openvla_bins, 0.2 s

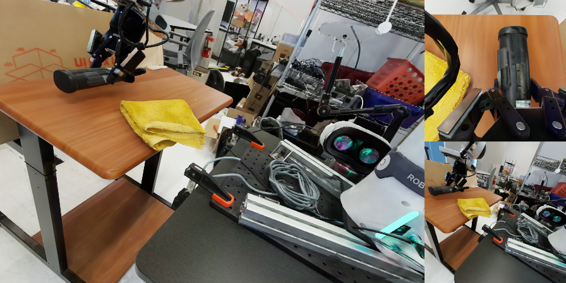R -265 -158 499, -44 89 -6, -88 -43 19, 52. Camera 253, 30 -81 -51

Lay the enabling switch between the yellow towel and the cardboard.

128 128 128 128 128 128 35
